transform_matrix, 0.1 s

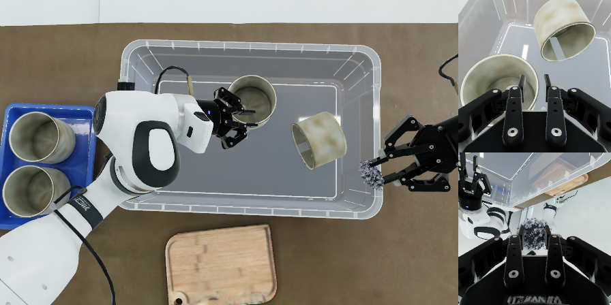R 495 -256 304, -37 81 -46, -85 -49 -19, 33. L 628 -48 127, 11 -76 -64, -99 -15 1, 28. Camera 467 -14 861, 11 2 -99, 0 -100 -2
right matrix: 0.376 -0.851 -0.367 0.495 -0.322 -0.491 0.810 -0.256 -0.869 -0.186 -0.459 0.304; gripper: 0.033
left matrix: 0.105 -0.988 0.115 0.628 -0.634 -0.155 -0.757 -0.048 0.766 0.007 -0.643 0.127; gripper: 0.028

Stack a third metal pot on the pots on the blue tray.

right matrix: 0.375 -0.852 -0.365 0.495 -0.322 -0.490 0.810 -0.256 -0.869 -0.187 -0.458 0.304; gripper: 0.000
left matrix: 0.105 -0.988 0.114 0.627 -0.637 -0.155 -0.755 -0.047 0.764 0.006 -0.645 0.124
